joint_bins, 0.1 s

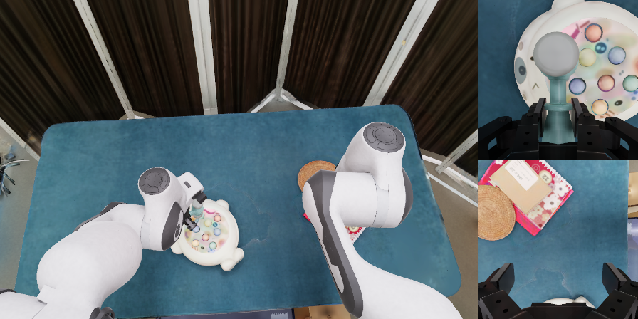R joints -1 -41 -1 -154 -1 112 45, 327 -262 321, 0 0 -100, -100 2 0, 85. L joints -9 -14 -9 -166 -11 157 -6, 344 148 127, 6 -6 -100, -72 -69 0, 24. Camera 9 -18 1199, 44 0 -90, 1 -100 0

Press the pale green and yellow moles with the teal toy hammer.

128 128 128 128 128 128 128 255 111 130 142 124 103 142 150 0
